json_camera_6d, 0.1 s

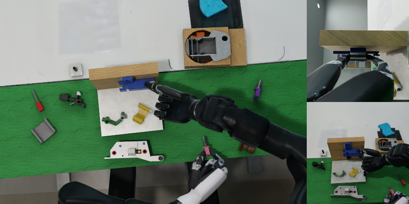R -13 -43 1124, -91 -41 5, 0 12 99, 28, tips 7 94 173, 8 142 187, -6 94 121, -25 98 124, -43 98 120. L 146 135 1163, -13 -80 58, 99 -16 -1, 9, tips 4 120 161, 5 156 166, 14 113 108, 34 116 106, 51 119 104. Camera 1218, 0 -13 -99
{"right": {"position": [-0.013, -0.043, 1.124], "rotation": [0.413, -0.904, 0.109, 0.003, 0.121, 0.993], "gripper": 0.028, "thumb": [0.007, 0.094, 0.173], "index": [0.008, 0.142, 0.187], "middle": [-0.006, 0.094, 0.121], "ring": [-0.025, 0.098, 0.124], "little": [-0.043, 0.098, 0.120]}, "left": {"position": [0.146, 0.135, 1.163], "rotation": [-0.099, -0.575, -0.812, 0.987, -0.163, -0.005], "gripper": 0.009, "thumb": [0.004, 0.120, 0.161], "index": [0.005, 0.156, 0.166], "middle": [0.014, 0.113, 0.108], "ring": [0.034, 0.116, 0.106], "little": [0.051, 0.119, 0.104]}}

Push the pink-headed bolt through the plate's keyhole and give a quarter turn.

{"right": {"position": [-0.010, -0.043, 1.135], "rotation": [0.419, -0.902, 0.105, 0.010, 0.120, 0.993], "gripper": 0.000, "thumb": [0.007, 0.094, 0.173], "index": [0.008, 0.141, 0.187], "middle": [-0.006, 0.094, 0.121], "ring": [-0.025, 0.098, 0.124], "little": [-0.043, 0.098, 0.120]}, "left": {"position": [0.146, 0.135, 1.163], "rotation": [-0.099, -0.575, -0.812, 0.987, -0.162, -0.006], "gripper": 0.000, "thumb": [0.004, 0.120, 0.162], "index": [0.005, 0.157, 0.166], "middle": [0.014, 0.113, 0.108], "ring": [0.034, 0.116, 0.106], "little": [0.051, 0.119, 0.104]}}
